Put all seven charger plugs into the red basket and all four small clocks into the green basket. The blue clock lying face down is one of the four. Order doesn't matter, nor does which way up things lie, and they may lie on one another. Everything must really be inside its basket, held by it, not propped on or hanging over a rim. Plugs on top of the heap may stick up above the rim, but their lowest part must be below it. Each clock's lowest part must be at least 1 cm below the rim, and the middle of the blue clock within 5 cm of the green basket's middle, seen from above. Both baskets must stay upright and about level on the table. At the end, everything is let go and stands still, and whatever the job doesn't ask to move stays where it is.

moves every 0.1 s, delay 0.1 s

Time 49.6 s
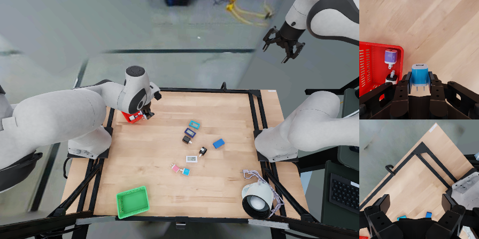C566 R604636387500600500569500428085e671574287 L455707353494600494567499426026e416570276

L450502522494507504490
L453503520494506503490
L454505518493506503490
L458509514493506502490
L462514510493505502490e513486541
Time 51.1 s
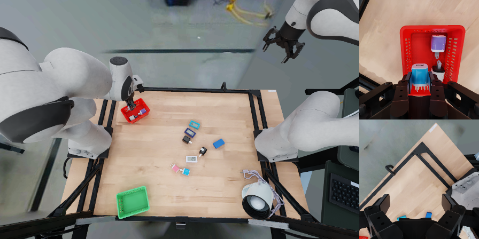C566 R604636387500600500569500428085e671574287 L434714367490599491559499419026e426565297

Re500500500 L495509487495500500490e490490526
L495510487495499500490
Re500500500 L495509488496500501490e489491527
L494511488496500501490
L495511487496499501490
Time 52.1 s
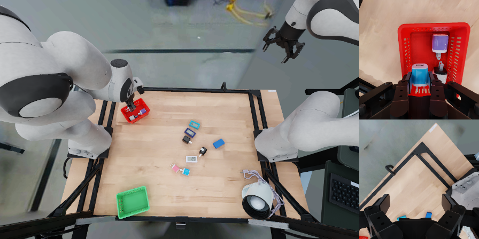C566 R604636387500600500569500428085e671574287 L433718367490599491558498419026e425562308

L497506487496498500490
L498505488496499500490
L497504488496499500490
L497504488496499501490
L497504489497499500490
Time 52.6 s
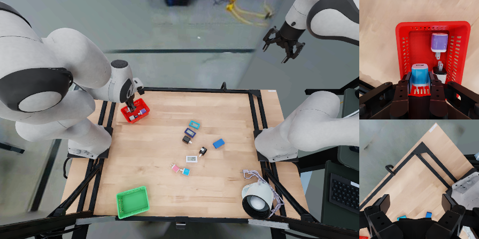C566 R604636387500600500569500428085e671574287 L433719365489599489558497419026e424562311

L498502493
L499501496
hold
hold
hold
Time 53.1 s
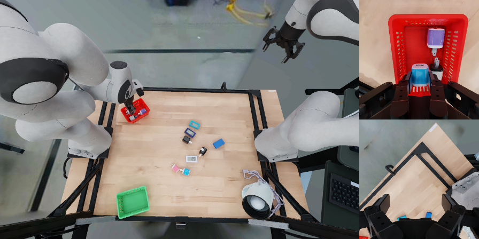C566 R604636387500600500569500428085e671574287 L432719363490599486559495420026e422561314

hold
hold
L500502502502501507490
L500505503504502513490
L500505504504502512490
L499504506504501511490
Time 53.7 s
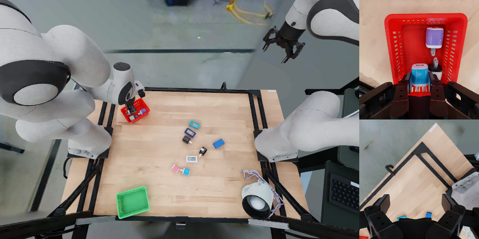C566 R604636387500600500569500428085e671574287 L433720362483598490558501419026e425562312

L497503507503501511490e532518473
L496502506502500508490e526515477
L496502504500500506490
L497501503500499504514
L498501501499498503507
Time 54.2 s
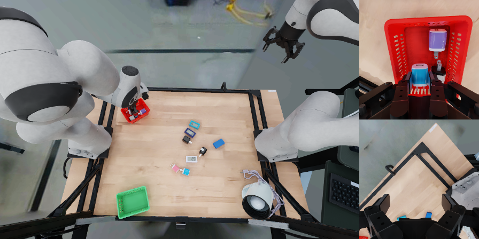C566 R604636387500600500569500428085e671574287 L433721364476597494556509418030e430565307

L499501500498498502507
hold
hold
hold
hold
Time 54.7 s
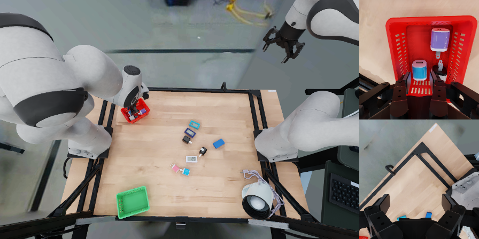C566 R604636387500600500569500428085e671574287 L433721364474596492558509419033e432566305

hold
hold
hold
hold
hold
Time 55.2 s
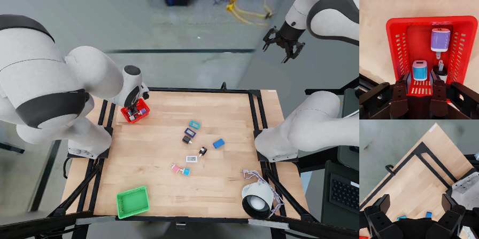C566 R604636387500600500569500428085e671574287 L433721364474596492557509418033e433567305

hold
hold
L505483500500501499500
L511466500499502499500
L520461490499508498512e465499441
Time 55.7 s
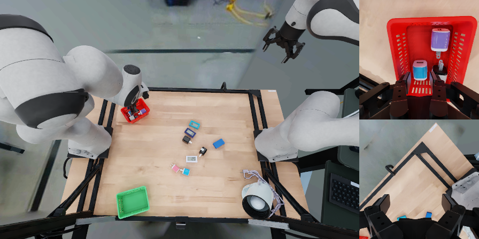C566 R604636387500600500569500428085e671574287 L433719364476597490558506419033e430566301

L527462481499514498512e463505431
L522473482501514499508
L522483478502515499506
L522490475502515498506
L524495468500516497500
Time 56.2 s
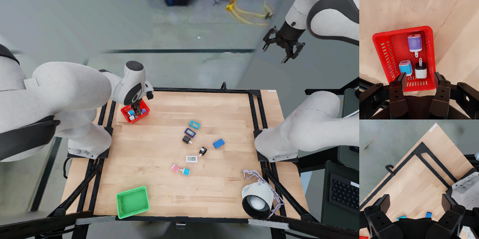C566 R604636387500600500569500428085e671574287 L443710357478597491545502411051e420566287

L526498464500516496500
L526499462499517496500e475505474
L526499462499517496500e477505477
L526500462500517496500
L528500463501517496500
